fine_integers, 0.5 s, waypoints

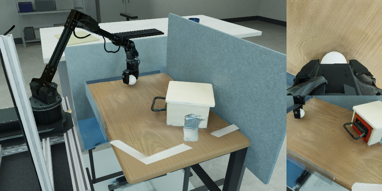R 350 218 23, -1 -1 -100, -83 -55 2, 55. Camera 73 -727 471, 30 83 -47, 94 -34 0
35013,21820,2316,27517,-14792,-57,5485

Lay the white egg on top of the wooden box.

35233,21466,3165,27519,-15001,57,3142
